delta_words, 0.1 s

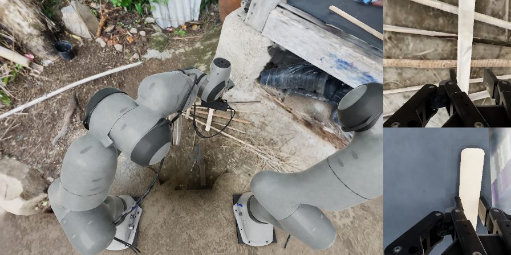R 744 394 537, 7 99 9, -83 11 -54, 25. L 130 814 526, 1 100 3, -97 0 23, 39. Camera 903, 1 90 44, 100 -2 0

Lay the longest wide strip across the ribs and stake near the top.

R left 5 up 19 near 6 tipaway 1 tipright 1 close 25 L tipaway 0 close 1
